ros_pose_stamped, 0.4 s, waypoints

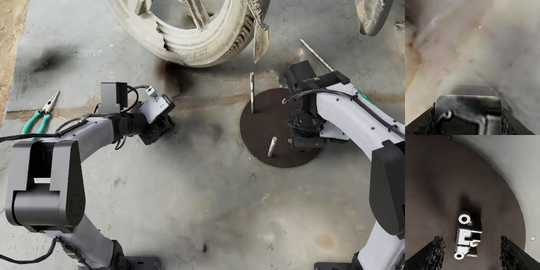R 319 -166 39, -3 -1 -100, -100 -2 3, 47. L 386 191 18, 39 -53 -75, -79 -61 2, 44. Camera -2 6 854, 38 9 -92, 3 -100 -8
right_pose: {position: {x: 0.3189, y: -0.1655, z: 0.0388}, orientation: {x: 0.713, y: -0.701, z: -0.006, w: 0.015}}
right_gripper: {position: 0.0469}
left_pose: {position: {x: 0.3863, y: 0.1911, z: 0.0177}, orientation: {x: 0.843, y: -0.408, z: 0.311, w: 0.161}}
left_gripper: {position: 0.0438}

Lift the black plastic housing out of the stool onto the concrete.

right_pose: {position: {x: 0.3220, y: -0.1641, z: 0.0216}, orientation: {x: 0.715, y: -0.700, z: -0.002, w: 0.003}}
right_gripper: {position: 0.0461}
left_pose: {position: {x: 0.3859, y: 0.1911, z: 0.0176}, orientation: {x: 0.840, y: -0.413, z: 0.312, w: 0.163}}
left_gripper: {position: 0.0000}
